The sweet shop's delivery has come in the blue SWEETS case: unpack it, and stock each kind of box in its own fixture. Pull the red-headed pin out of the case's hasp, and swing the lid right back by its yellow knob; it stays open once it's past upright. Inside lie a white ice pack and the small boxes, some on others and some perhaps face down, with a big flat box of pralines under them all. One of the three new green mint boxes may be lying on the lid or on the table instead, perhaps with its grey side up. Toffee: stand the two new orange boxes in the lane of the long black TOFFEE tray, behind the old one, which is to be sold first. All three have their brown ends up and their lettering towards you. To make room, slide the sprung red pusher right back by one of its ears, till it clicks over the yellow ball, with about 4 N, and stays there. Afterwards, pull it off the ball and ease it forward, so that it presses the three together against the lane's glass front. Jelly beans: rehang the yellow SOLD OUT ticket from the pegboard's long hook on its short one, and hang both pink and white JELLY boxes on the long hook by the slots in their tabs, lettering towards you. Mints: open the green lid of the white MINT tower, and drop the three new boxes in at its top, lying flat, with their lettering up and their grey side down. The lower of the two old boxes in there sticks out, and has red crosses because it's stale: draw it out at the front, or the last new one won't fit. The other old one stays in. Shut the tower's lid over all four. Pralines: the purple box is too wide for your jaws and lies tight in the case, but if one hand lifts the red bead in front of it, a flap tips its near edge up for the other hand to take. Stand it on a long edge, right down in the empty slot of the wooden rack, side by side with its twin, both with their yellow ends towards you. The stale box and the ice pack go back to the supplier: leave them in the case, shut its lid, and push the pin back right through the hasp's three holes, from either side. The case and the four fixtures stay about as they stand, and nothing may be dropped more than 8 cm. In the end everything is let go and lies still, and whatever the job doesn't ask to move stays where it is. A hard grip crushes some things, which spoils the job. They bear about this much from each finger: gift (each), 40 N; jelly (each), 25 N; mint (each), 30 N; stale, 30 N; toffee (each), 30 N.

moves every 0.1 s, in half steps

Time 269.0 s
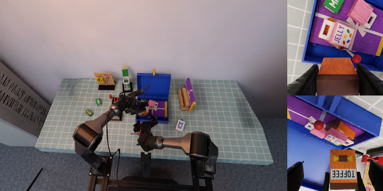C559 R497735350499560580409532475080 L489734364528594520593468519043

R503504514498520518500 L416492534513522523500
R501502516496522519500 L419496534511520522500
R500502517498524520500 L417502533507518522500
R501506520497526522500 L415506532504516522500
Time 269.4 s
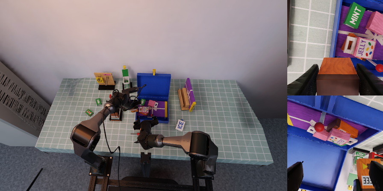C559 R498735352502562579404523484081 L476734369520595522597478508043

R502508521497528522500 L412508532501514523500
R502508521497528522500 L413516525497512522500
R504508519497528522500 L411522517494512523500
R502508518496528524500 L409528508493512522500
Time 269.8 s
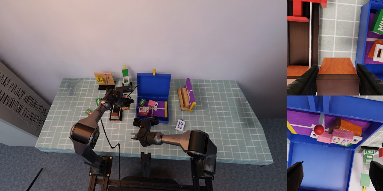C559 R499736354506564577401512498081 L463736374511597521599488502043

R504508519496532527500 L411534499489510519500
R502508521498534528500 L412544491488508518500
R502506518499528523500 L431540487487506515500
R504506519497530525500 L449542487489504512500
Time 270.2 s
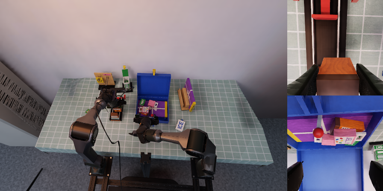C559 R500736357509566575401499513081 L450742373504599516600496498043

R505508521498534528500 L459542489492504509500
R507508522497540532500 L474538492494502505500
R507508522499542533500 L485530497
R507508522499542533500 L493518500
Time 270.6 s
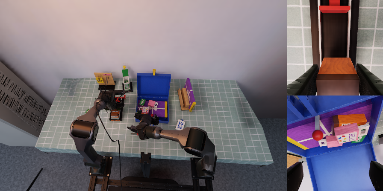C559 R501737359513568572406486530081 L447746372502599513600498497043

R505508521499542533500 L494512501
R505508521499544533500 L494508501
R505506521499544533500 L494506498
R506506519499544533500 L494506498
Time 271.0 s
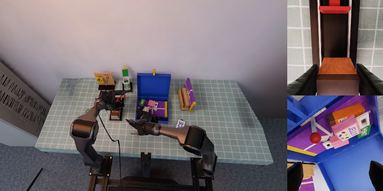C559 R503737362517571568420469552081 L447747372502599513600498497043

R506506519499544533500 L494506498
R506508519499544533500 L496504499
R506508519499544533500 L497502501
R506508519501544534500
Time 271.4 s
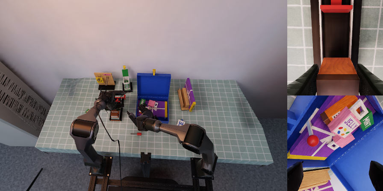C559 R505737364520574564438459567081 L447748372502599513600499497043

R505506518502544533500
R505506518502544533500
R504506519500544532500
R504508519500544532500
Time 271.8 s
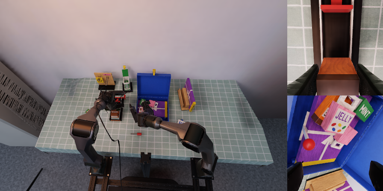C559 R506738366521578559465450579081 L447748372501599513600499497043

R505508518501546530500
R503508517501546530500
R503506517503546531500
R503506517503546531500
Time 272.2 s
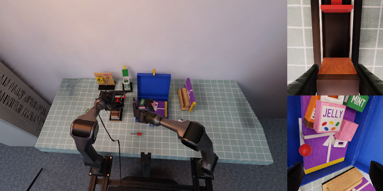C559 R507738367523581554489447584081 L447748372501599513600499497043

R504506519503546531500
R504506519501546530500
R504506519501546530500
R502508518501546530500
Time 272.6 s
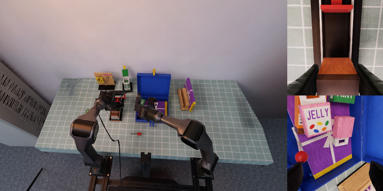C559 R509739370523584549521447582081 L447748372501599513600499497043

R501508520502548528500
R501508520502548528500
R501506520502548528500
R501506520502548528500
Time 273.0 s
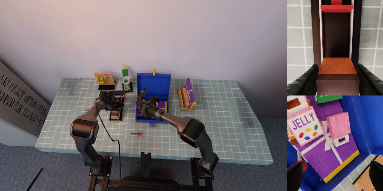C559 R510739371522587545544450575081 L447748372501599513600499497043

R501506520502548528500
R501508520501548527500
R500508522502548526500
R500508522502548526500
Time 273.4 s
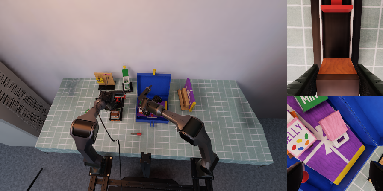C559 R510740374521590539570459558081 L447748372501599513600499497043

R498508520502548526500
R497508522502548526500
R499508523502548526500
R499508523502548526500
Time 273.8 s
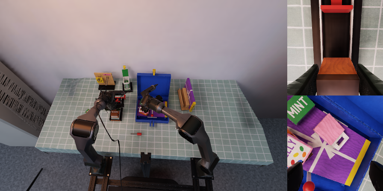C559 R511741376518592535587468538081 L447748372501599513600499497043

R499508523502548526500
R497508525502548526500
R496508527502550526500
R496508527500550524500
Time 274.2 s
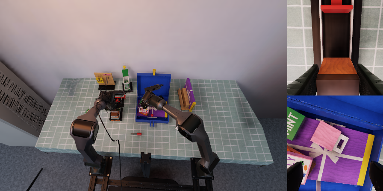C559 R511742378515594531596479518081 L447748372501599513600499497043

R496508527500550524500
R496510527501546523500
R495510525501544520500
R495508521501534516500
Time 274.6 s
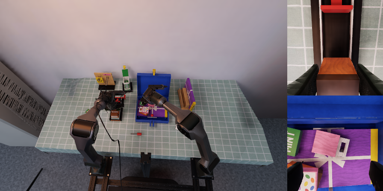C559 R510743382512596527599491491081 L447748372501599513600499497043

R495508521501534516500
R497508522500536517500
R497508522500532514500
R496506519501526513500
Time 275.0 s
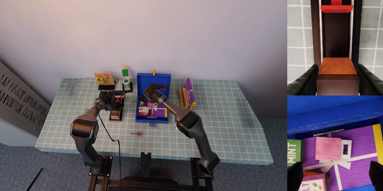C559 R510743383509596525597497476081 L447748372501599513600499497043

R497504515500516507500
R497504512501508506500
R498504511
R499504509
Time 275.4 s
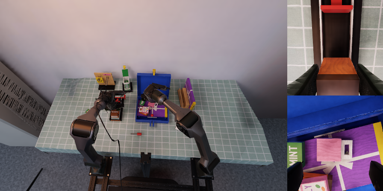C559 R510743384508597524596499471081 L447748372501599513600499497043

R499504509
R499504509
R498502506
R497500505
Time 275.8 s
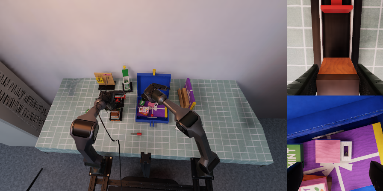C559 R510744385509597524595499470081 L447748372501599513600499497043

R498498503
hold
hold
hold
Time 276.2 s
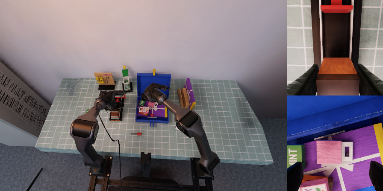C559 R510744385508597525595500470081 L447748372501599513600499497043

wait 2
R500508500 L498502499
R500516500 L498504499
R499538502 L498506499
R501558503499502497500 L498510499
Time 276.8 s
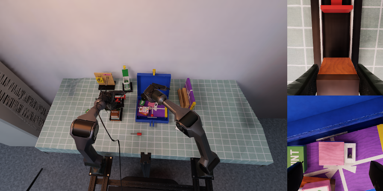C559 R509746386507596525595501470081 L447748372501599513600499497043

R502572504 L498514499
R505576506 L498518499
R507562505 L498520499
R507550505 L498520499
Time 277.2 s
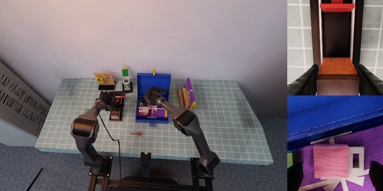C559 R509757386507597525595501468081 L446750372501599512600499497043

R508532503 L498516499
R508522503 L498512499
R507514500 L498508499
R507510500 L498506499
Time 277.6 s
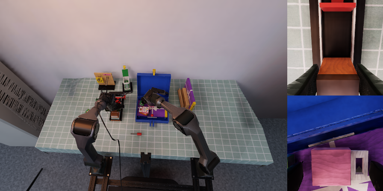C559 R509759387507597525595501468081 L446751372501599512600499497043

R508508498 L498506499
R508508498 L498506499
R508508498498500496495
R508508498498500496495
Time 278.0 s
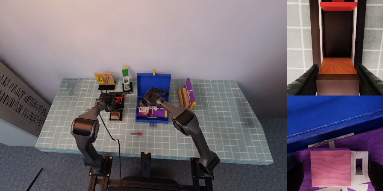C559 R509760387507597525595501468080 L446752372501599513600499497043

R507506497499500497492
R504502498499500497492
R503500499499500497492
R500498500500500500492
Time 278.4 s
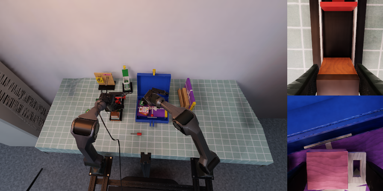C559 R510761387508597525595500468067 L446752372501599513600499497043

R497498501500500500492
R497498501500500500494
R497498501500500500495
R497498501500500500495
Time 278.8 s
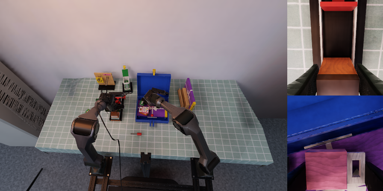C559 R510761387508597525595500468065 L446752372501599513600499497043

R497498501500500500506
hold
hold
R499492497
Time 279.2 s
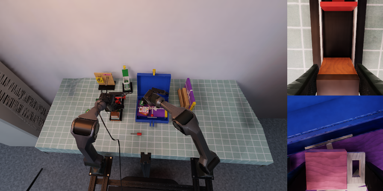C559 R510761387508596525595500468065 L446752372501599513600499497043

R499484497
R498470499
R498458499
R497452501
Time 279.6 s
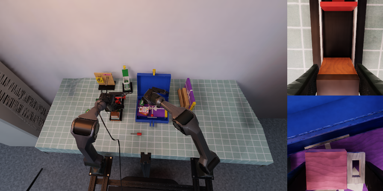C559 R510758387510596524595498467065 L446752372501599513600499497043

R496454499
R496460499
R497466498
R497468498
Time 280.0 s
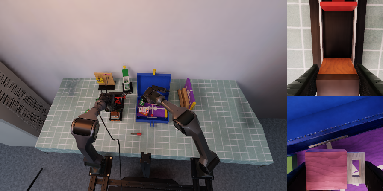C559 R510754387510596524595498467065 L446752372501599513600499497043

R497470498
R497468498
R497470498
R497476498
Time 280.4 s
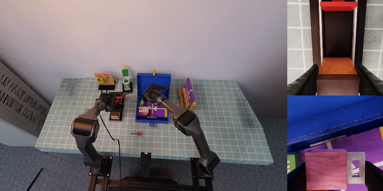C559 R510751387510596524595498467065 L446752372501599513600499497043

R496482499
R496486499
R496486499
R496488499
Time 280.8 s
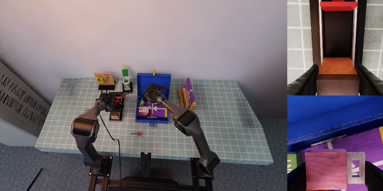C559 R510750387510596524595499468065 L446752372501599513600499497043

R496488499
R498492499
R500496500
hold
